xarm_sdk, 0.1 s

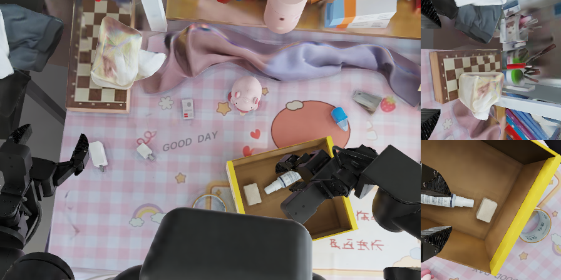R 227 -150 112, 2 34 -94, 73 64 25, 43. L 301 338 200, 81 -12 -58, -14 -99 1, 105. Camera 118 18 1263, 16 1 -99, 4 -100 0
right.set_servo_cartesian([226.8, -150.4, 111.9, 165.3, -13.5, 134.8])
right.set_gripper_position(348)
left.set_servo_cartesian([300.9, 338.0, 200.5, 178.7, -54.9, -7.2])
left.set_gripper_position(850)

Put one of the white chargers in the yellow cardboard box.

right.set_servo_cartesian([228.2, -129.9, 145.2, 162.4, -8.1, 143.3])
right.set_gripper_position(434)
left.set_servo_cartesian([301.0, 337.9, 200.4, 178.9, -54.9, -7.2])
